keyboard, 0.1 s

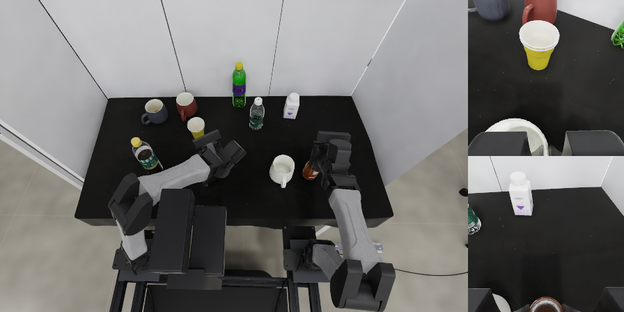R 289 798 417, 7 58 81, 100 1 -9, 35. L -87 852 445, -26 64 72, 91 -9 41, 6. Camera 934, -2 88 48, 100 2 0

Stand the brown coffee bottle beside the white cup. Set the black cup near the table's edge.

R> r1 x35 L> x6
